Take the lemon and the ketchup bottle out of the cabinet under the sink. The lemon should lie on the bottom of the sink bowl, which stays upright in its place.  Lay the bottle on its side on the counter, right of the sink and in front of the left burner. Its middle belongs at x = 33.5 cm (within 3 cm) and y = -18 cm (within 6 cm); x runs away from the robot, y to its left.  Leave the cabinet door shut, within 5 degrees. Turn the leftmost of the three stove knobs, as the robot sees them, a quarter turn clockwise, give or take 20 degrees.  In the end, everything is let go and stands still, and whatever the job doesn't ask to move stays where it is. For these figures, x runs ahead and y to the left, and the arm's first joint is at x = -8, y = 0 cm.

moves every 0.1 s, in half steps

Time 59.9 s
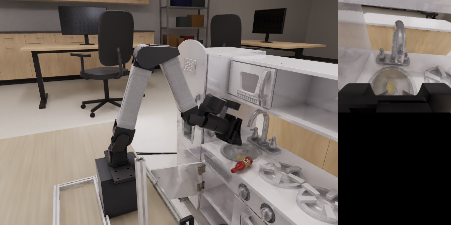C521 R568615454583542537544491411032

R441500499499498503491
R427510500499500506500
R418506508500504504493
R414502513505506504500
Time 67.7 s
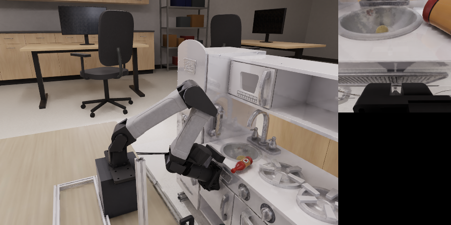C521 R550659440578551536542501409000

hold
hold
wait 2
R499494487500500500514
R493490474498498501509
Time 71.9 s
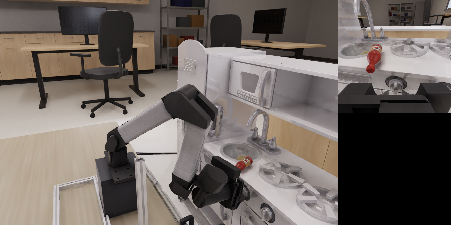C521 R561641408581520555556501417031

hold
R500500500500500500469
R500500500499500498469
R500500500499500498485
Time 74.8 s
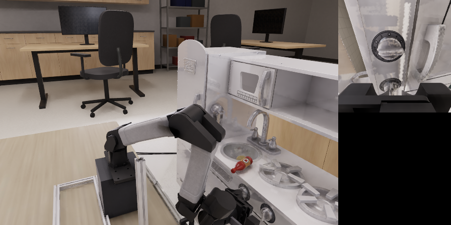C521 R561641409581518556485598491030

R471492476
R454486472
R454482484498494497500
R457472491496490490500
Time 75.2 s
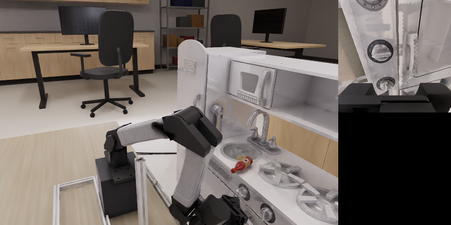C521 R556643403584521551479598494030

R463462497494486487500
R463462497495486489500
R464464499495486489500
R468466501496486486500
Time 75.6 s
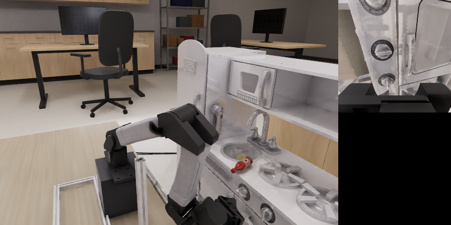C521 R553642401584522550478597493030

R470466505496486486500
R470466505497486488500
R470466505497486488500
R473466502497486488500
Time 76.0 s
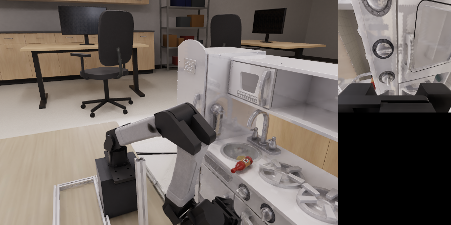C521 R551641400583522551479597493030

R478466506497486488500
R482468509496488486500
R486468511496488486500
R484468512497488488500
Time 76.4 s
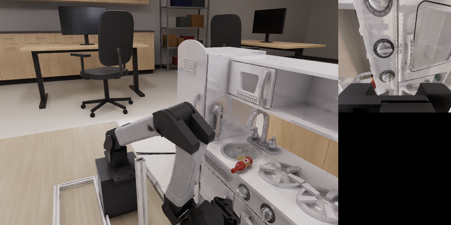C521 R550641399583522551479598493030

R484470512498488489500
R486468511498488489500
R489474509498490489500
R493484507500492493500
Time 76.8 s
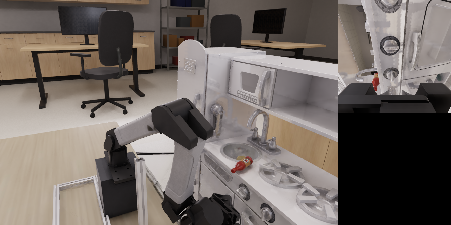C521 R549638400582519554484598491030

R493494504
R497498502
hold
hold
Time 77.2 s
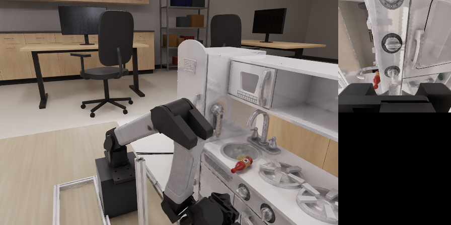C521 R548637401581517556485598491030

hold
hold
hold
hold
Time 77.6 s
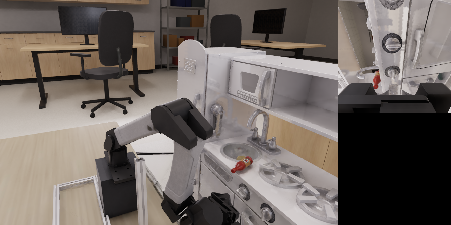C521 R548637401581517556485598491030

hold
hold
hold
hold
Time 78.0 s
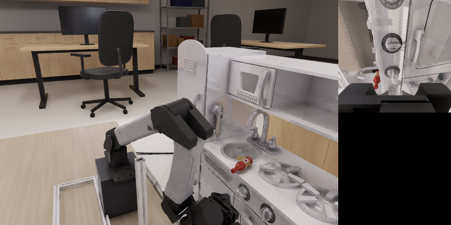C521 R548637401581517556485598491030

hold
hold
hold
hold
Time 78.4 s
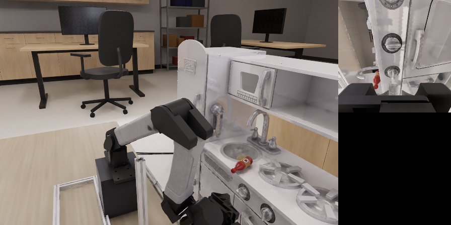C521 R548637401581517556485598491030

done
